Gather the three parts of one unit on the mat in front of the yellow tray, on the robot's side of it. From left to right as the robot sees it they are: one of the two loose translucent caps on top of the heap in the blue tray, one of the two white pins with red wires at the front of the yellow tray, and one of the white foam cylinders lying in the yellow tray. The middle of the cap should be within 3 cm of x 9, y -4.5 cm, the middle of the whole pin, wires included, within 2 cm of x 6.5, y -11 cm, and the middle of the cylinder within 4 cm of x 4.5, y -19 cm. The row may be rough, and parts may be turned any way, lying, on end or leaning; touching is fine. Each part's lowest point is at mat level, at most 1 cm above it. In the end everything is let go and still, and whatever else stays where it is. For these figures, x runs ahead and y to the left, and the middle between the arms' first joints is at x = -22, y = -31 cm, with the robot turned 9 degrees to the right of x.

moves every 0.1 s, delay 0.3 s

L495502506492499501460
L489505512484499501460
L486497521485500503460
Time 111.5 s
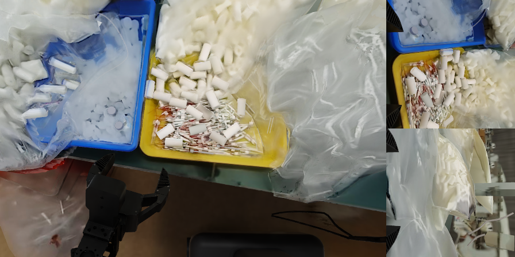C577 R669637290466528590593501536095e640662186 L476672271523558578596501471095e479632142

L484497523485499503460e445529584
L485498523484498502468e429490578
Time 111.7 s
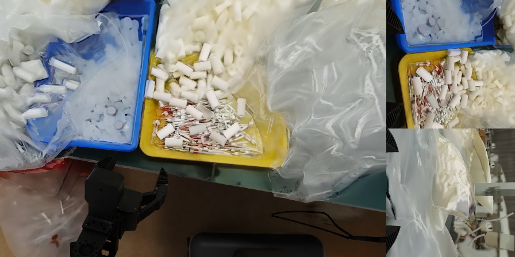C577 R669637290466528590593501536095e640662186 L476674270523563574596498472092e477634143

L481497522484498503477
L479502518479497502488e424433562
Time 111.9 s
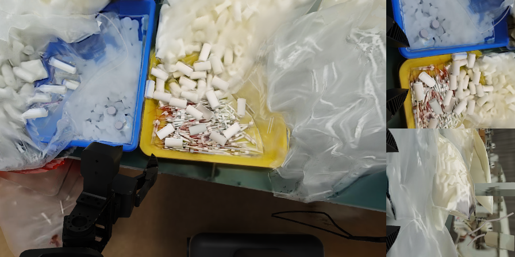C577 R669637290466528590593501536095e640662186 L473676274522575563596495473056e463643161

L476502520475497502495e424412568
L473504521473496503500e435400574
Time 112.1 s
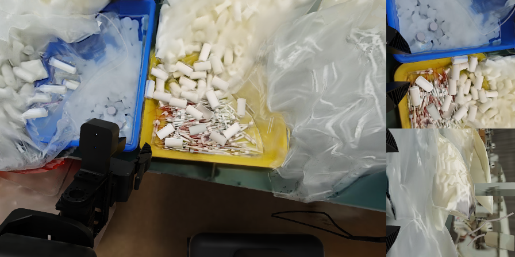C577 R669637290466528590593501536095e640662186 L472676277521580557596494474037e453642174

L472508519472495504500e455401576
L481509510483497504500e482444545
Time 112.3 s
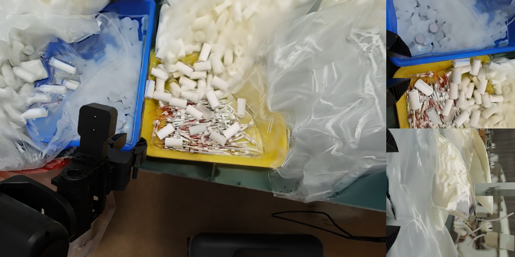C577 R669637290466528590593501536095e640662186 L471676280521585549596491474030e442633183

L487510505488498503500
L493509505488499501500
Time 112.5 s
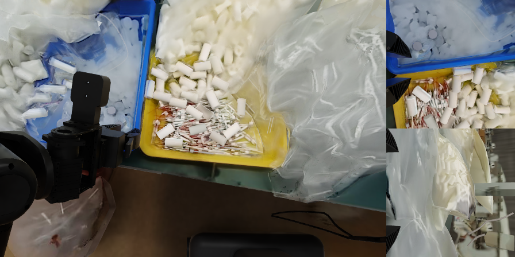C577 R669637290466528590593501536095e640662186 L467676285519592533597488478030e431616195

L490507508489499502500
L493507502493499501500
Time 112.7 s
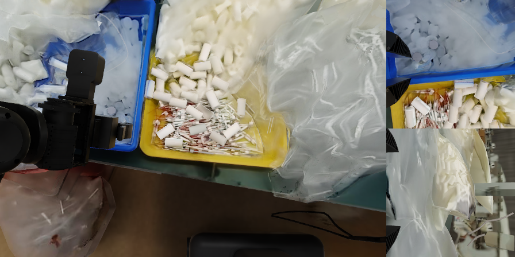C577 R669637290466528590593501536095e640662186 L463677286516595525597489480030e427605204

L495506501494499501500
L497506502493499500500
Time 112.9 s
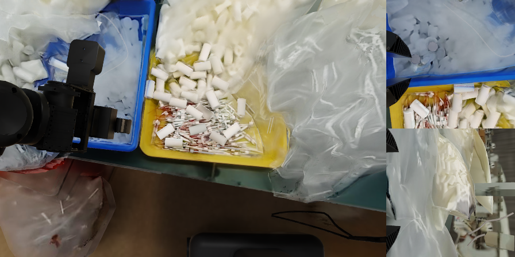C577 R669637290466528590593501536095e640662186 L462679288516597518597487482030e427597211

L496505503494500501500
L495506501494499501500
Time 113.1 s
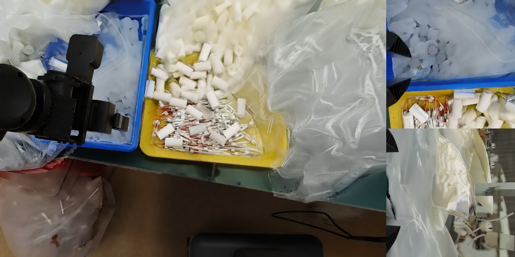C577 R669637290466528590593501536095e640662186 L461680289515598512598487483030e428591217

L497506501495499501500
L496505502495500501500
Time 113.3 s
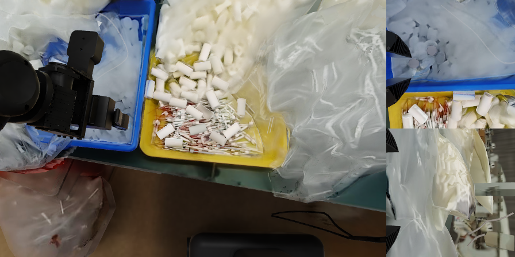C577 R669637290466528590593501536095e640662186 L461681289515599507598486484030e429587222

L497505501495500500500
L497504501496500501500
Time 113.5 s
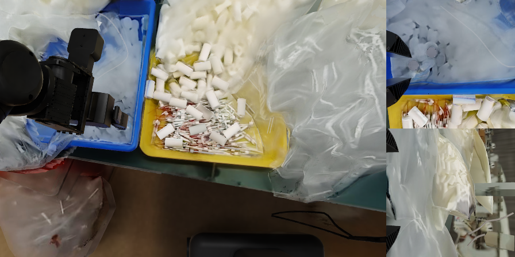C577 R669637290466528590593501536095e640662186 L460682290515599504598486485030e430584225

L498502500
hold
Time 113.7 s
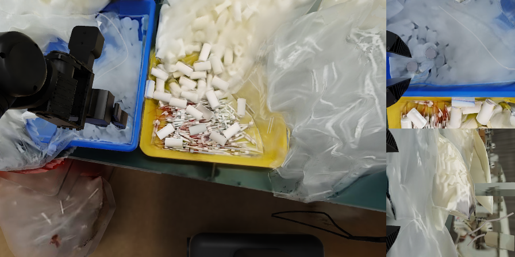C577 R669637290466528590593501536095e640662186 L459683290515599501598485486030e432582229

hold
hold
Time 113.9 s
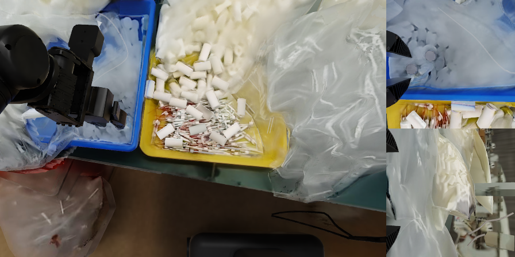C577 R669637290466528590593501536095e640662186 L459683290514599498598486486030e433581231

L502505500
L504509500
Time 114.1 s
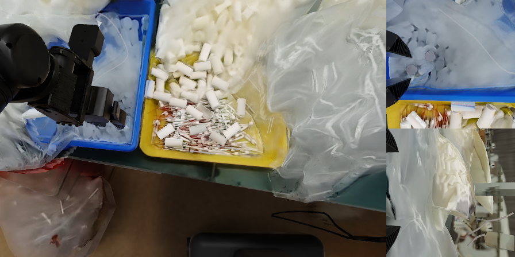C577 R669637290466528590593501536095e640662186 L459683290514599498598486486030e433581231

L504511499
L503509499
L502506499
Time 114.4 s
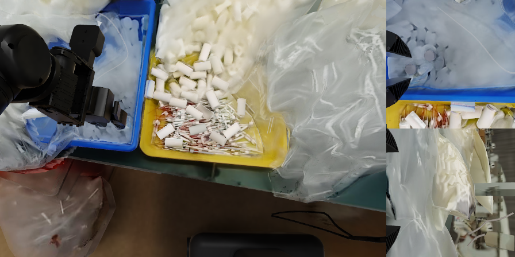C577 R669637290466528590593501536095e640662186 L459684290514599498598486486030e433581232

L502505499
L502505499
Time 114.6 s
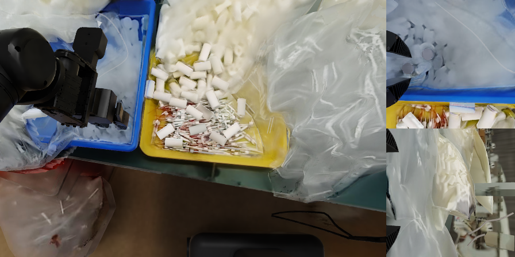C577 R669637290466528590593501536095e640662186 L460686290514599498598486487030e433581232

L501506499
L501506500
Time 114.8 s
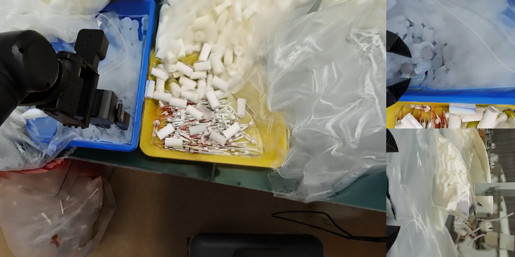C577 R669637290466528590593501536095e640662186 L460687290514599498598486487030e434581233

L501505500
L500503500
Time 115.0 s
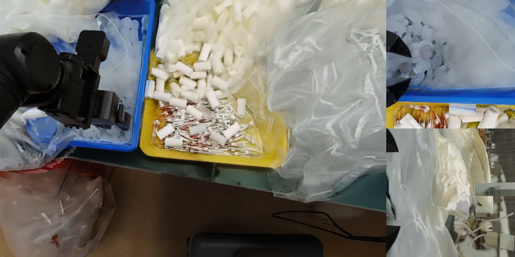C577 R669637290466528590593501536095e640662186 L460688290514599498598486486030e434582233

L500501500
hold
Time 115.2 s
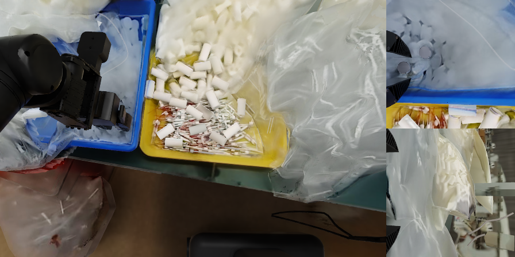C577 R669637290466528590593501536095e640662186 L461690290514599498598486486030e434582233

hold
L500500500501499500481
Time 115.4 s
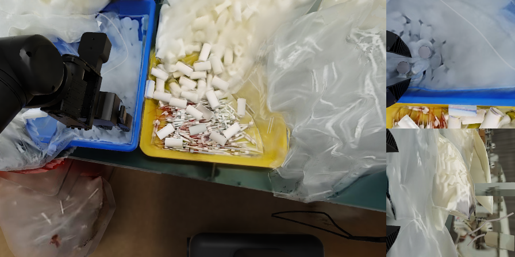C577 R669637290466528590593501536095e640662186 L461690290514599498598486486030e434582233

L500500500501499500481
L499501500500500500485
L496502500500500501493
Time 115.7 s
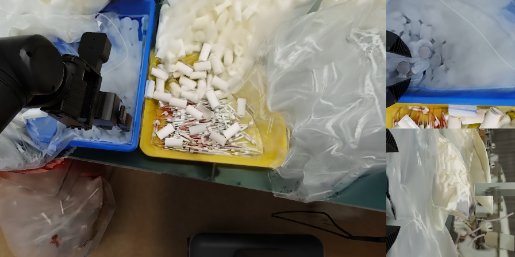C577 R669637290466528590593501536095e640662186 L461690290514599498598486486028e434582233

L495502500500500501494
L495502500500500501494
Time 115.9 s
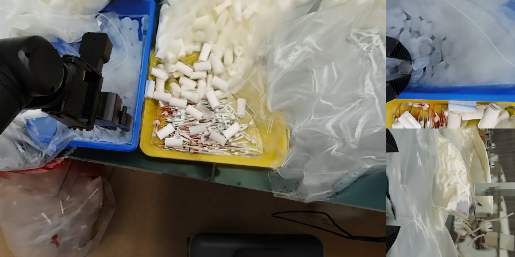C577 R669637290466528590593501536095e640662186 L462689290515599498598484487018e434582233

L497485498500500501504
L500469496
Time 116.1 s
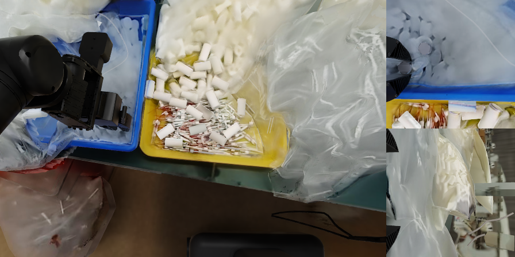C577 R669637290466528590593501536095e640662186 L462689290516599498598484486018e434582233

L504475500
L501490502
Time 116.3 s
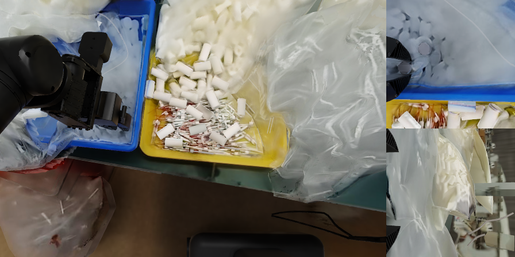C577 R669637290466528590593501536095e640662186 L461689290515599498598485486018e433582233

hold
hold
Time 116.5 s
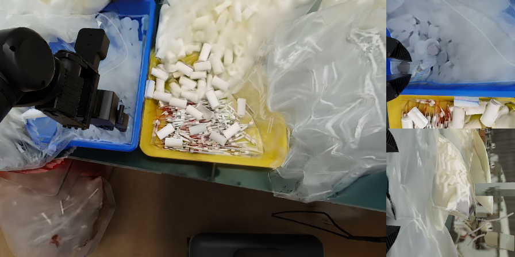C577 R669637290466528590593501536095e640662186 L461683289514599498598486487018e433581231

hold
hold
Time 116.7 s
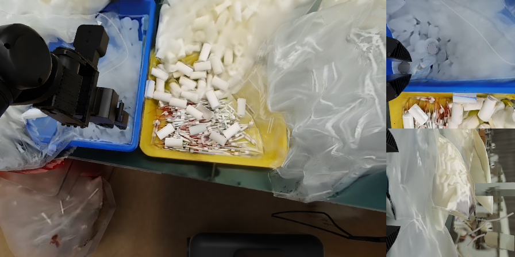C577 R669637290466528590593501536095e640662186 L462682289515599498598485486018e433581230

L510501489502499502500
L521501479503499504500
L526501476502500502500
L526500479503500502500
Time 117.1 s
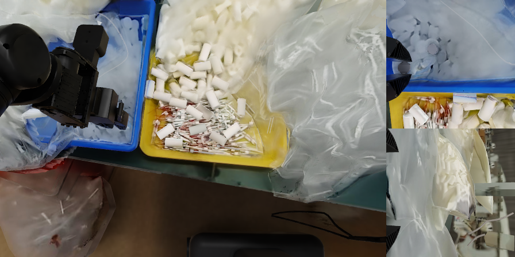C577 R669637290466528590593501536095e640662186 L462682289513599499598487487018e432581229

L526500477503499503500
L526501477503499502500
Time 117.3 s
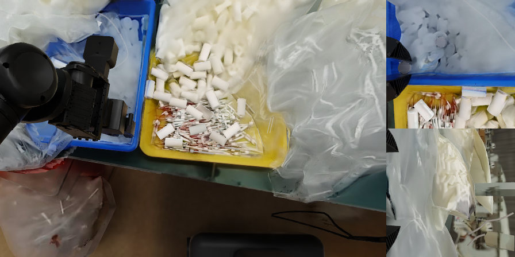C577 R669637290466528590593501536095e640662186 L466682284510599501599490487018e430585224

L525502478503500502500
L527503476503499503500
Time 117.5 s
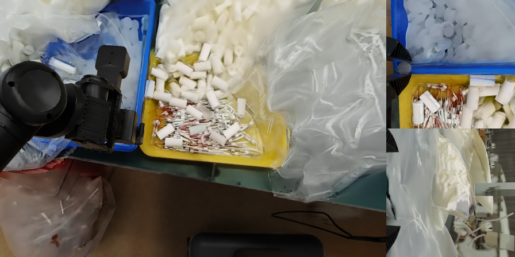C577 R669637290466528590593501536095e640662186 L470682280507600503599493488018e428588220

L525503478503499503500
L518512485503500501500
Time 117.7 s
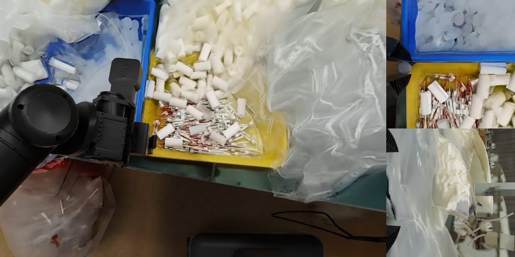C577 R669637290466528590593501536095e640662186 L475683275505600505599496489018e427593216

L509519493504501500500
L506520494503500499500
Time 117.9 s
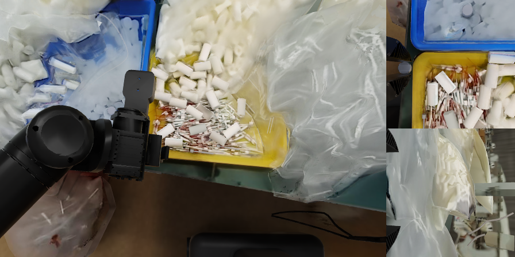C577 R669637290466528590593501536095e640662186 L479683271502600508599499490018e427597212

L505516494503500499500
L504510496
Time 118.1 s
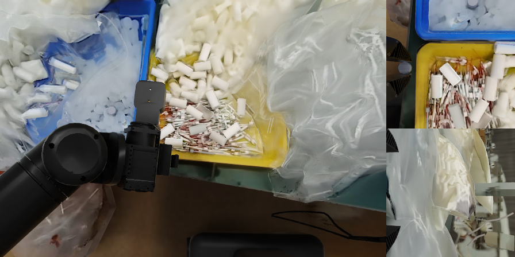C577 R669637290466528590593501536095e640662186 L482685270501599510599500490018e427599211

L503509497
L501508500501500500500
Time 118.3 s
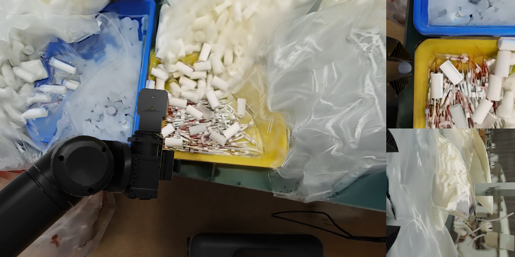C577 R669637290466528590593501536095e640662186 L483690269501599514599500489018e427601209

L500508499
L501507499
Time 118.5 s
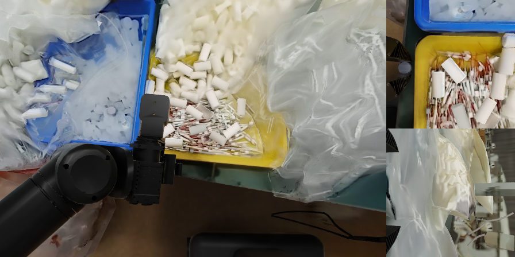C577 R669637290466528590593501536095e640662186 L484691268502599515599500489018e427603208

L501506499501500500500
L500506499e500504496
